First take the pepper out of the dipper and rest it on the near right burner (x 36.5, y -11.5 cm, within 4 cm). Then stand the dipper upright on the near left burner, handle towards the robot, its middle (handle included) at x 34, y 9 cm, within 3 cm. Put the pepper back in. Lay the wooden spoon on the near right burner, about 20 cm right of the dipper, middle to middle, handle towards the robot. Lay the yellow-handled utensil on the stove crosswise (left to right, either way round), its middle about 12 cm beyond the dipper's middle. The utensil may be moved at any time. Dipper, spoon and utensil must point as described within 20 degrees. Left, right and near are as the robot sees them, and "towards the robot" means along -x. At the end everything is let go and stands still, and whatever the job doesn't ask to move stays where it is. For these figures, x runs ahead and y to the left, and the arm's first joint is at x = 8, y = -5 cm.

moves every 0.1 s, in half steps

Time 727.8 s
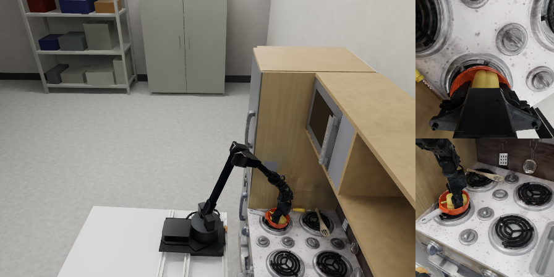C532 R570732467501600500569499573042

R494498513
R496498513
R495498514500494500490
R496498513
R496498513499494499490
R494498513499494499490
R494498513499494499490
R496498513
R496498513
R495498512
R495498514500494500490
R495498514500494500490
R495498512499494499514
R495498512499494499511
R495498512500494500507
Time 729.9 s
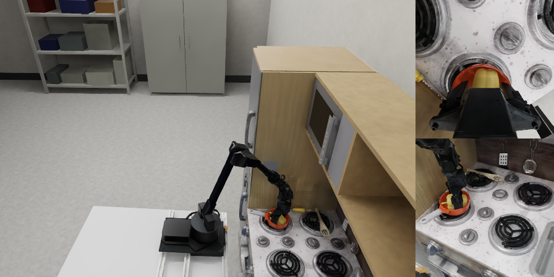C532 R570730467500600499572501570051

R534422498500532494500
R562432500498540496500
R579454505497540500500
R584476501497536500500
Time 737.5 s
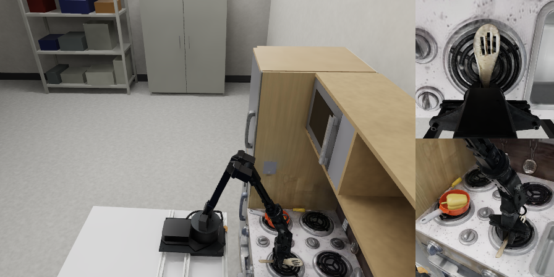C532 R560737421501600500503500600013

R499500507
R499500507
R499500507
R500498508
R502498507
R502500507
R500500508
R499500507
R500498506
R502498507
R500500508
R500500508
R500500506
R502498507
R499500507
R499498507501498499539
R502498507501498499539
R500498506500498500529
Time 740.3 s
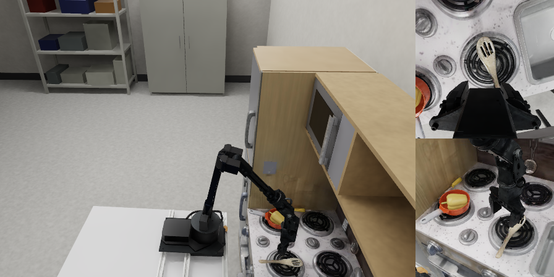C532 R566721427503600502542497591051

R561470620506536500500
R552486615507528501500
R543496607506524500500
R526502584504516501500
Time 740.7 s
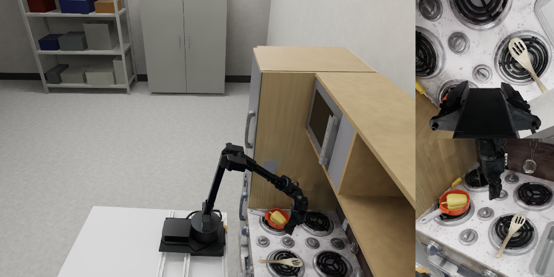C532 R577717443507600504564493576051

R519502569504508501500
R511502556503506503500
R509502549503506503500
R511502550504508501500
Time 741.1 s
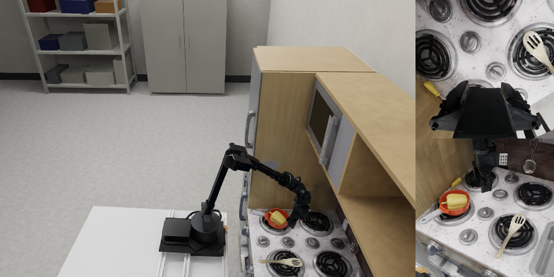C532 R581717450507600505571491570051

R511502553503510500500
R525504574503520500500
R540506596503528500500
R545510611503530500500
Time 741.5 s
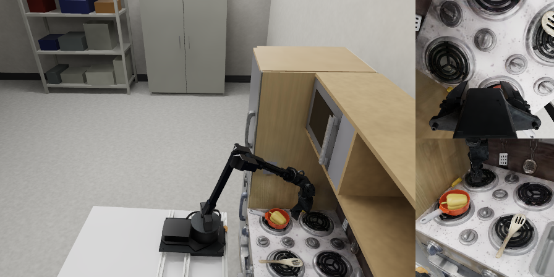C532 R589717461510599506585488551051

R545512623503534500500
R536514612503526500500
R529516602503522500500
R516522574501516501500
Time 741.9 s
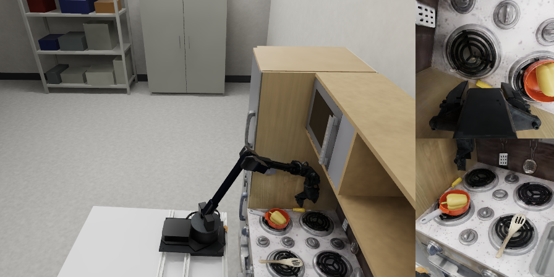C532 R599718477513599507595486527051

R510524558501508499500
R492532539499504501500
R481540529497502503500
R485522522499500501500
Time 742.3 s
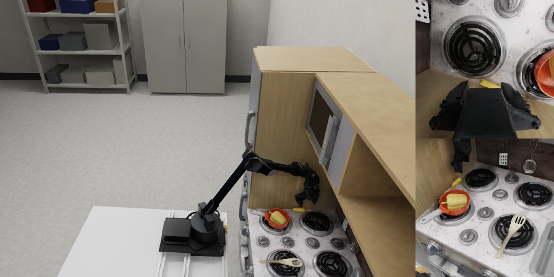C532 R600723480512599506597487520051

R489504517
R494496519
R491496519
R491500519
R490498520
R489498517
R489500517
R491498519
R491498522
R491498519
R491498519
R491500519
R490500520
R489498517
R487520523503496500500
R486538530504498501500
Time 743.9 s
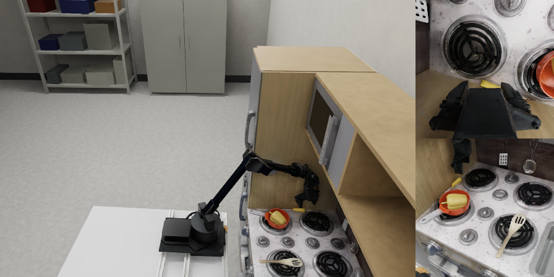C532 R601725480514599506597485520051

R483558533
R479570538500494503500
R478558536500494503500
R477548534502494504500
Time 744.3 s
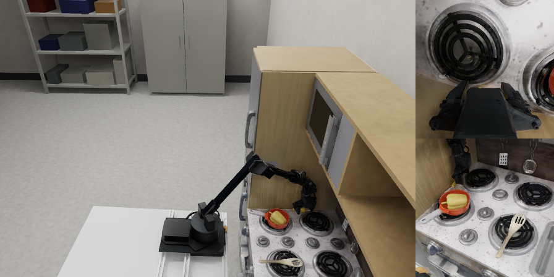C532 R600736482513599506597486521051

R481538529
R483534528
R480518525499486499500
R471514520494476500500
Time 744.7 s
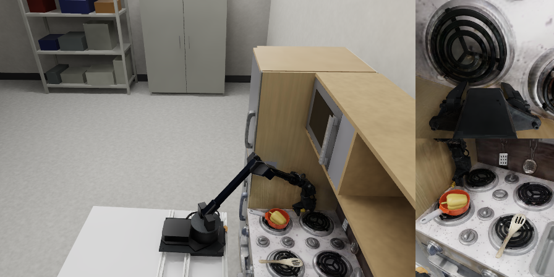C532 R601738483516598508596483522051

R464516516493464502500
R460512515492458503500
R462512512493452505500
R475504507497444500500
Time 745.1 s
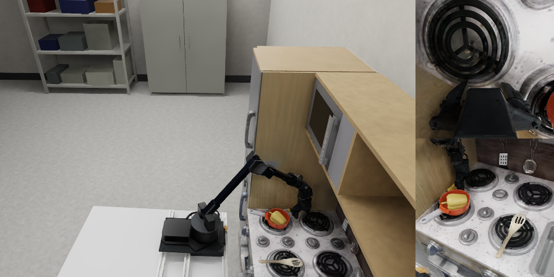C532 R597740482514599507585485550051

R474504495496446504500
R475502483493452510500
R484502480491454513500
R485500478484452515500
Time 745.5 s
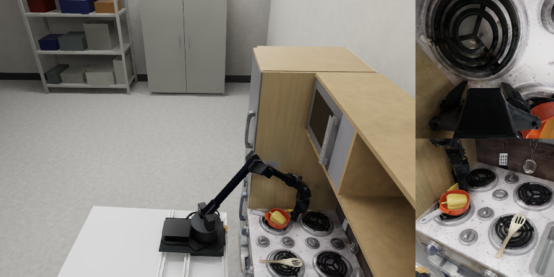C532 R593741480506600505561493579051

R482500505503470532500
R477504522521490551500
R481508518517498537500
R490510508505498513500
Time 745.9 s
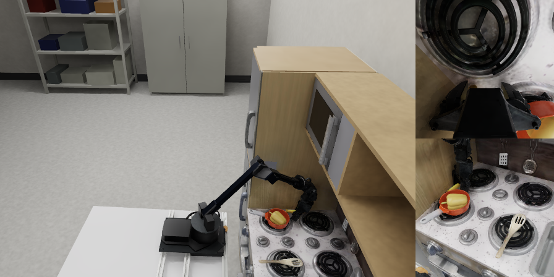C532 R592740480484598511555499583052

R490506508
R491504510
R489504512
R489504512
R491502510
R491504510
R490504508
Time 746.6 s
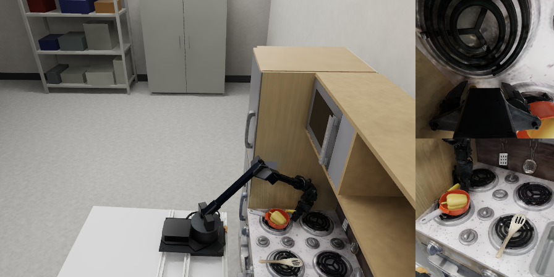C532 R592740480483598511555500583052

R493502505
R494502503
R497500503
R497500503
R496502504
R494502503
R496502504
R496502504
R496502504
R496502504
R494502503
R496502507498486493460
R499502510496474480460
R497502506493468478466
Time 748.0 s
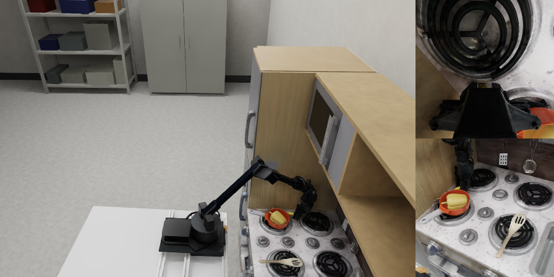C532 R592741479488599510549497587018

R492498512495474482485
R495498512496476483492
R495498512497476486492
R492498512498484490492
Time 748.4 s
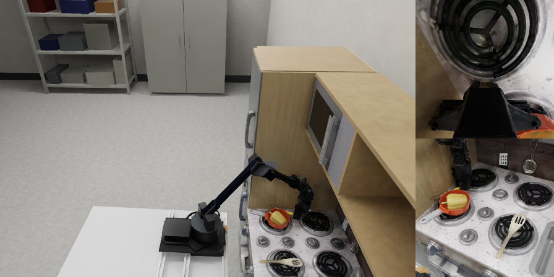C532 R592741479496600507539495592014

R489500512498490496490
R489500509497490497490
R488500508497490500490
R488498508499490499490
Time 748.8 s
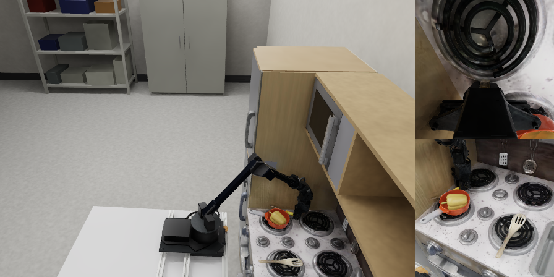C532 R592741479497600508539494592014

R488500508497490497490
R492482509497492497490
R500464506497492497490
R510444492497494497490
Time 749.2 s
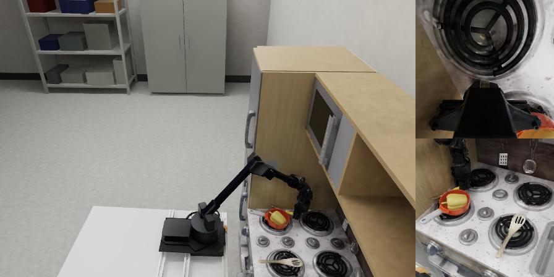C532 R591739478496600507538495592014

R522422479498498496490
R532418477497508492490
R533420476492512490490
R529436477494512489490
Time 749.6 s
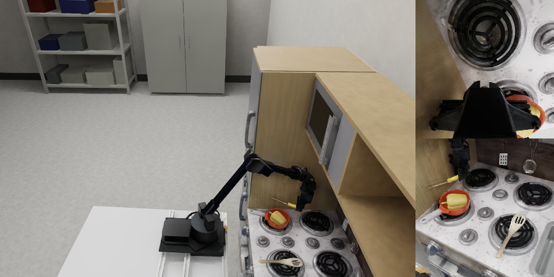C532 R593727478497600504536498593014

R526452475495512490490
R516474482497508494490
R508488491
R505492494
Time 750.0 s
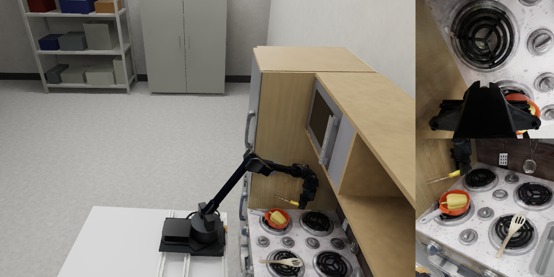C532 R595725477498600503539498592014

R507492493
R508490491
R507492493
R505490491
R505490491
R507490493
R505492491
R507492490
R508490491
R507490493
R505492491
R508490491
R505494477498520496490
R500500462498538493490
R500498438497554492490
R501494419495566490490
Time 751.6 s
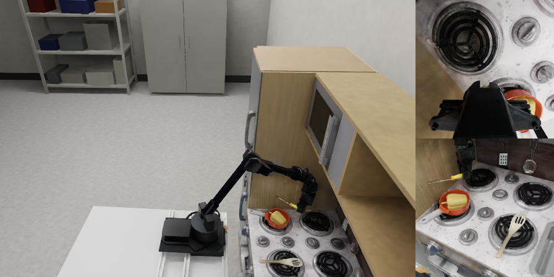C532 R593726471499600501562500578014

R504492425497570492490
R501494436498570493490
R501496452498558493490
R500496462500544494490
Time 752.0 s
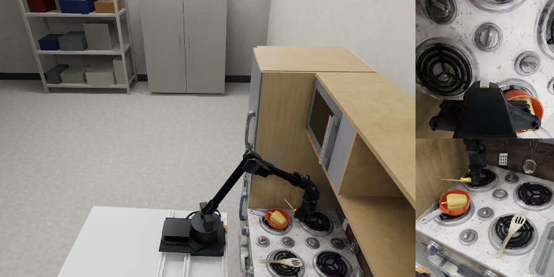C532 R592727462500600500589500545014

R501496466500544494490
R498500466500548494490
R494520468498548496490
R491540468499550499490
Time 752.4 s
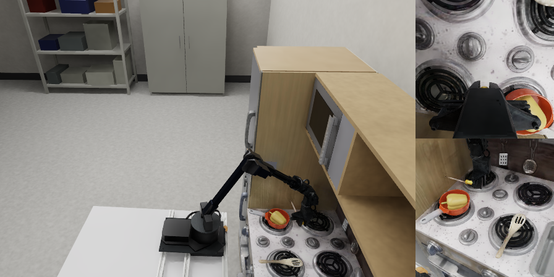C532 R591730459501600499599499515014

R493544478499540499490
R495546485499530499490
R494538503500512500490
R492532517500498500490
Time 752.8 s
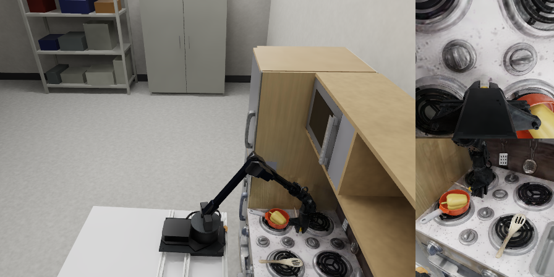C532 R590738457500600499600500499014

R498514509
R503498503498498496490
R504494498
R503496500
R504494501
R504494501
R504494501
R504496501
R504494501
R504494501
R504494501
R504494504
R504494501
R504494501
R504494501
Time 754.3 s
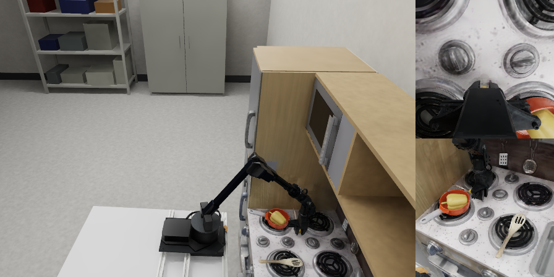C532 R589740457500600499600500499014

R504494501500500497525
R503494503500498497525
R501496501500500497518
R501494501
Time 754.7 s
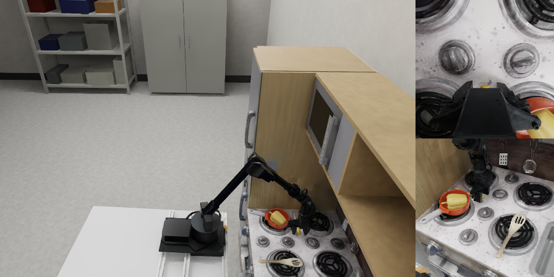C532 R589740457500600499600500499037

R499476499500500500500
R499456499499500501500
R505416483
R510386468498502493500
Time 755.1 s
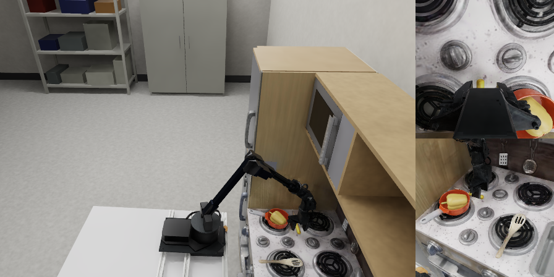C532 R588731457497600499600503499037

R501392457498502493500
R492408447
R489436447
R491454451497506497500
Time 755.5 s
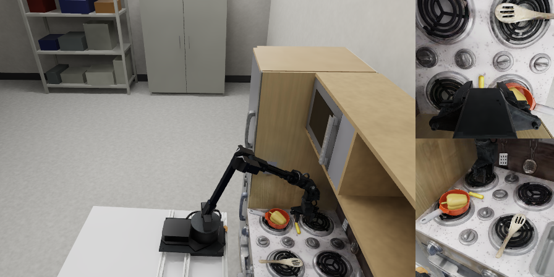C532 R587716451501600499600499500037

R496478472
R498494487500502500500
R498498493
R500496492
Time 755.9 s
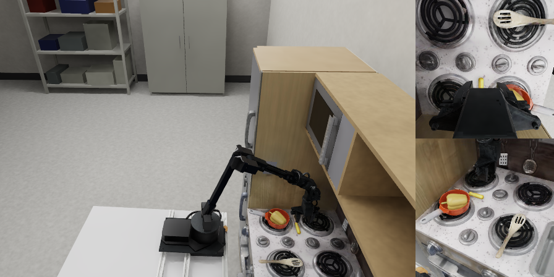C532 R587714450501600498600499499037

R498498490
R497496492
R498496490
R498498490
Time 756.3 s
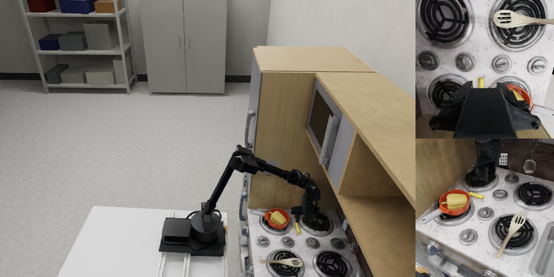C532 R587714450501600498600499499037

R500498492
R498498490
R498496490
R498498490
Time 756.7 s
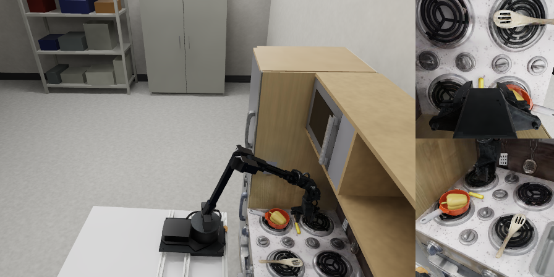C532 R587714450501600498600499499037

R498498490
R498498490
R498498490
R500496492
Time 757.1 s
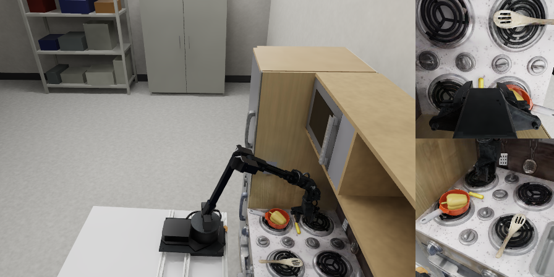C532 R587714450501600498600499500037

R498498493
R500496492
R498496493
R498498493
R498498493
R500498492
R498496493
R498498493
R498496493
done
